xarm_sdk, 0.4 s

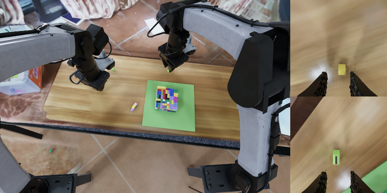R 412 -136 40, -1 0 -100, -84 -55 1, 29. L 341 149 24, 0 0 -100, -50 -87 0, 28. Camera 55 -2 550, 41 -5 -91, -6 -100 3
right.set_servo_cartesian([412.2, -135.8, 39.9, 179.5, 0.1, -56.8])
right.set_gripper_position(264)
left.set_servo_cartesian([341.3, 149.3, 24.4, -179.9, 0.3, -30.1])
left.set_gripper_position(257)

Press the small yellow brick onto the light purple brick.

left.set_servo_cartesian([335.4, 148.0, 19.0, -179.7, 1.2, -30.4])
left.set_gripper_position(262)
